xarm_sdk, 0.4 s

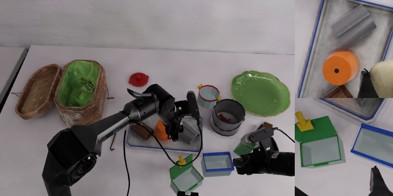R 172 -194 189, 41 42 -81, 50 -85 -19, 25. L 297 -7 168, 25 -27 -93, -96 -21 -20, 43. Camera -217 56 957, 62 4 -78, 6 -100 0
right.set_servo_cartesian([172.0, -194.2, 188.7, -166.7, -34.0, 22.8])
right.set_gripper_position(217)
left.set_servo_cartesian([296.6, -6.6, 167.8, -168.1, -18.0, -81.3])
left.set_gripper_position(368)

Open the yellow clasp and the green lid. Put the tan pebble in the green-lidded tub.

right.set_servo_cartesian([172.3, -194.4, 188.6, -166.7, -34.0, 22.8])
right.set_gripper_position(220)
left.set_servo_cartesian([249.9, -21.1, 210.0, -159.9, -15.2, -99.9])
left.set_gripper_position(0)
